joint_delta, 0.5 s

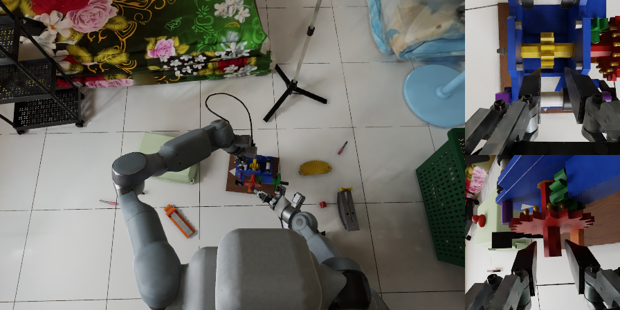R joints -82 60 7 100 76 -21 2, 360 -48 151, 57 62 -54, -7 -62 -78, 29. L joints -6 -63 68 -75 -28 28 49, 471 -24 209, -7 -39 -92, -99 13 2, 22. Camera 59 51 1515, 32 0 -95, 0 -100 0

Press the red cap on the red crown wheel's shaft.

R414414535606494532509529 L500500500500500500500499
